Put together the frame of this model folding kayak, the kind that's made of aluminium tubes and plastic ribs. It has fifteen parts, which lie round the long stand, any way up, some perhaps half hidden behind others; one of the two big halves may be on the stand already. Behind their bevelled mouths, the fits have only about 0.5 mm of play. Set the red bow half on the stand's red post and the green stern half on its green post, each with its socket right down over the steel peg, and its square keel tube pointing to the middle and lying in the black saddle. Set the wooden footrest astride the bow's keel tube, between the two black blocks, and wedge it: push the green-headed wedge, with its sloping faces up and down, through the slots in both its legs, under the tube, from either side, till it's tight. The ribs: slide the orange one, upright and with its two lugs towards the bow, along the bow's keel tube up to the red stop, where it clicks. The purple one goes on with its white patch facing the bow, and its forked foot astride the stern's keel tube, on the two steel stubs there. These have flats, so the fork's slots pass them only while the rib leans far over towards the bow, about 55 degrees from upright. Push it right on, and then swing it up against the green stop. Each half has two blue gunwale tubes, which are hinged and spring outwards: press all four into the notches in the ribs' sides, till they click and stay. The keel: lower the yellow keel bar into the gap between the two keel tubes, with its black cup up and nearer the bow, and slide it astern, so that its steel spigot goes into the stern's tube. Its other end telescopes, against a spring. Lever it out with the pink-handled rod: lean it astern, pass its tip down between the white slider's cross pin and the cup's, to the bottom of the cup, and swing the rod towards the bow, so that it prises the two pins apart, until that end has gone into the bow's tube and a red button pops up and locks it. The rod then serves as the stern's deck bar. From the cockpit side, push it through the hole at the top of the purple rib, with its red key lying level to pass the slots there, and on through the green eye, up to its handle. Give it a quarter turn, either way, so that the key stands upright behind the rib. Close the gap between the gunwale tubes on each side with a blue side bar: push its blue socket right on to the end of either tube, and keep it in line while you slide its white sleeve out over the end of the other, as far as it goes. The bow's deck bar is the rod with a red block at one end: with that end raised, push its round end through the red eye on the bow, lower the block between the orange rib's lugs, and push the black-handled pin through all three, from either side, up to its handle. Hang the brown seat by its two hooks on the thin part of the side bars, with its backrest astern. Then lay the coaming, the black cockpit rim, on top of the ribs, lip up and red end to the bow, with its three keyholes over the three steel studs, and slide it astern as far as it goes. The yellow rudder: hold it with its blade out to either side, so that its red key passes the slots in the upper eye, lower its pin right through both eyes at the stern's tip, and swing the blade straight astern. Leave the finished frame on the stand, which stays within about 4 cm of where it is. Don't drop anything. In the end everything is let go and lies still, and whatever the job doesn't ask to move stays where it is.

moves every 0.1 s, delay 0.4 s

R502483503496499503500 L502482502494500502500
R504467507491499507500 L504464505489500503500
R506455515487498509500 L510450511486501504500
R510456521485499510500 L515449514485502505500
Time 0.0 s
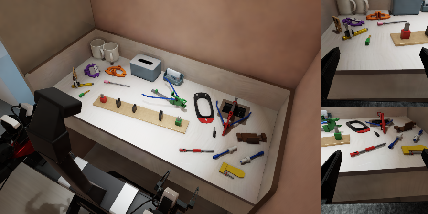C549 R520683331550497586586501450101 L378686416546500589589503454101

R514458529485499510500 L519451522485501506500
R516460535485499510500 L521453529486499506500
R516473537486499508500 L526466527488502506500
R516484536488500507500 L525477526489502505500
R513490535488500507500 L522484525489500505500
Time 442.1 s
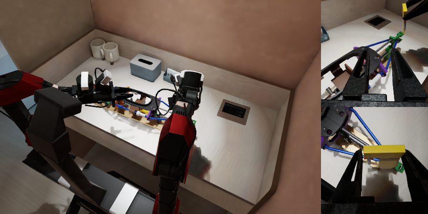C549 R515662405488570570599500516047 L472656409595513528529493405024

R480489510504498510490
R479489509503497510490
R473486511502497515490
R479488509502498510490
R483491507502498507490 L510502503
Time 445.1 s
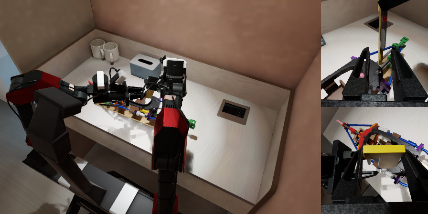C549 R490649416454549574586546523047 L484659413595513528529494405024

L509502502
L506502502
L506502501
L506502502
L505502501
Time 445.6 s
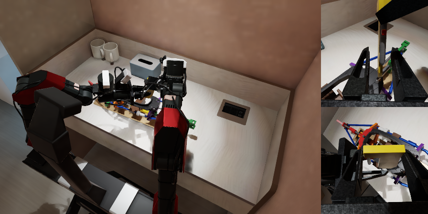C549 R490649416454549574586546523047 L490659414595513528529495405024

L504502501
L503501501
L502501500
hold
hold
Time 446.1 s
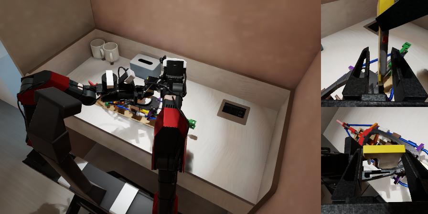C549 R490649416454549574586546523047 L492659415595513528529495405024

hold
hold
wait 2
L500501500501500500476
L500500500501500500476
L500501500500500500489
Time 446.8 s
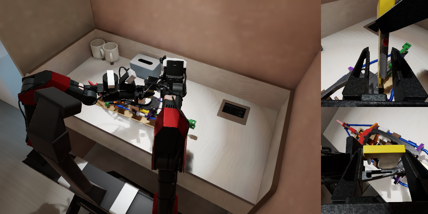C549 R490649416454549574586546523047 L493660415595513528529495405024

hold
hold
hold
hold
hold
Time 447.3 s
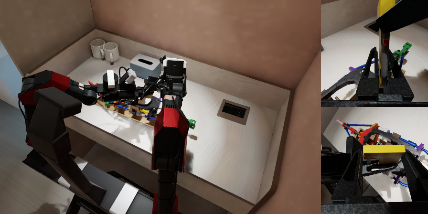C549 R490649416454549574586546524047 L493660416595513529529495405005

hold
hold
R500500500499500500514
R500500500499500501512
R501500500500500500510
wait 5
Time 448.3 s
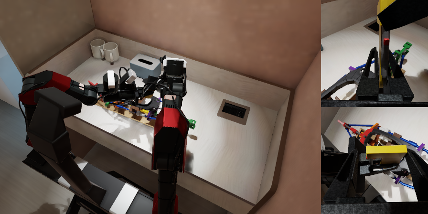C549 R490648415453549574585546524058 L493660416595514528529495405005

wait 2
R505494493
R510488485
R515484482498502501500 L502501499504496502496
R515481481497505502500 L504502498509491503496
R515489487493509503500 L506503494512489503496
R515496491490511503500 L507504493512488503496
R514501493488513503500 L507505493512487503496
R513506495487514504500 L508503493513487503496
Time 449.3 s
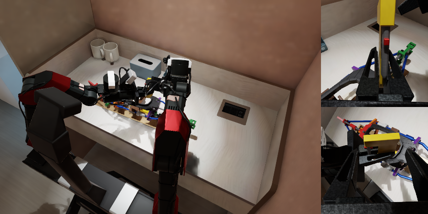C549 R493646411454551572585547521058 L493660416593513534534500406005

R512507494487514503500 L508503493513488503496
R512506492487515503500 L508504493512488503496
R510506492488514503500 L508504494512487503496
R509507493490512502500 L508504494512488502496
R505506497493507501500 L506503495507493501496
